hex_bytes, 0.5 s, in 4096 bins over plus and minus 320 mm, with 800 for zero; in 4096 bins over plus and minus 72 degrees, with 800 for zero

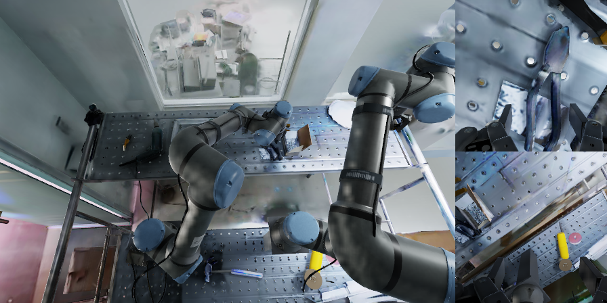R 513 679 447, 0 100 0, 84 0 -54, 81. L 222 1033 569, -1 100 2, 88 0 48, 66. Camera 1531, 0 89 46, 100 0 0

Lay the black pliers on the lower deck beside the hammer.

80080080080080080010F80580D81D8008008003FF
